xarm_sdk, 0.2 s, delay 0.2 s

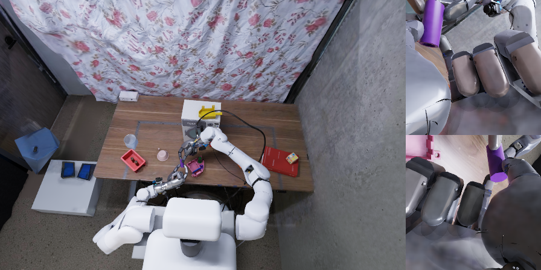R 416 122 154, -78 17 -60, -62 -37 69, 18, tips -59 -148 230, -60 -176 229, -25 -141 141, -5 -144 132, 11 -151 128. L 394 119 131, 97 -13 22, -20 -91 36, 19, tips -68 149 214, -69 181 219, -35 149 126, -21 153 116, -2 162 108. Camera -126 -21 1383, 52 2 -86, 7 -100 2
right.set_servo_cartesian([416.5, 122.0, 153.7, 131.1, 23.3, -83.5])
right.set_gripper_position(161)
right.move_thumb(-59.4, -147.6, 230.2)
right.move_index(-60.5, -176.4, 228.8)
right.move_middle(-24.7, -141.5, 141.1)
right.move_ring(-5.1, -143.5, 131.5)
right.move_little(10.8, -151.3, 128.2)
left.set_servo_cartesian([393.8, 119.4, 131.0, 58.5, -64.7, 111.5])
left.set_gripper_position(172)
left.move_thumb(-67.6, 149.4, 214.2)
left.move_index(-69.5, 181.4, 218.6)
left.move_middle(-34.8, 149.2, 125.5)
left.move_ring(-21.5, 153.5, 116.2)
left.move_little(-2.5, 162.2, 108.3)

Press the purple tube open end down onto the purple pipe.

right.set_servo_cartesian([418.6, 121.2, 152.9, 131.1, 23.2, -83.7])
right.set_gripper_position(68)
right.move_thumb(-59.5, -147.4, 230.2)
right.move_index(-60.5, -176.5, 228.8)
left.set_servo_cartesian([391.7, 119.3, 130.6, 58.4, -64.7, 111.5])
left.set_gripper_position(296)
left.move_thumb(-70.2, 144.6, 215.8)
left.move_index(-71.1, 184.9, 219.5)
left.move_middle(-34.9, 149.2, 125.4)
